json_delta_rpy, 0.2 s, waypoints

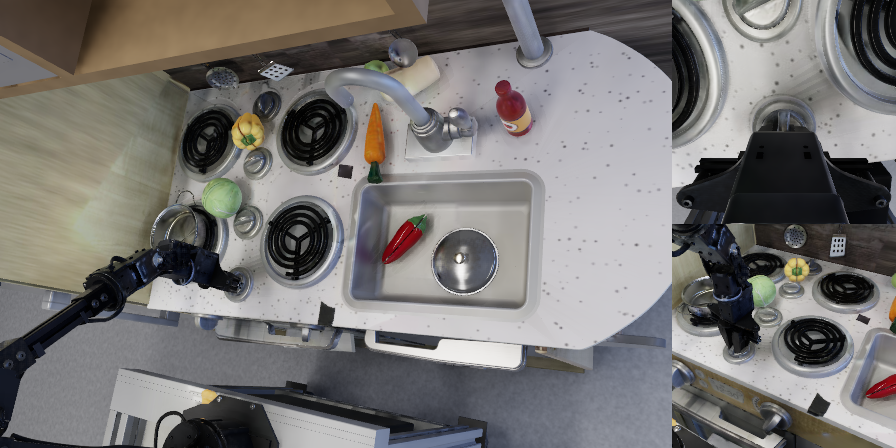R 230 71 92, 1 0 -100, -9 -100 0, 9. Camera 180 -492 765, 19 50 -85, 17 -86 -47

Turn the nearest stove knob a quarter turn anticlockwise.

{"arm": {"position": {"x": 0.3, "y": 1.3, "z": 0.7}, "rotation": {"roll": -0.2, "pitch": 0.4, "yaw": 8.1}, "grip": 0.51}}
